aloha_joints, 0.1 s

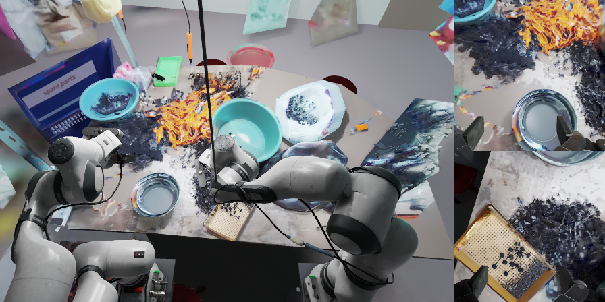R joints 62 6 -9 -126 4 137 -55, 335 74 206, 3 9 -100, 96 26 6, 89. L joints 3 -64 8 -163 3 127 7, 349 440 393, 47 -1 -88, -2 -100 1, 89. Camera -176 13 1264, 55 3 -83, 3 -100 -1
[0.050, -1.117, 0.148, -2.846, 0.059, 2.220, 0.131, 1.00, 1.082, 0.113, -0.156, -2.199, 0.061, 2.399, -0.961, 1.00]

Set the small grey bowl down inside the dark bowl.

[0.050, -1.117, 0.148, -2.846, 0.059, 2.220, 0.131, 1.00, 1.077, 0.069, -0.175, -2.223, 0.018, 2.318, -0.884, 1.00]
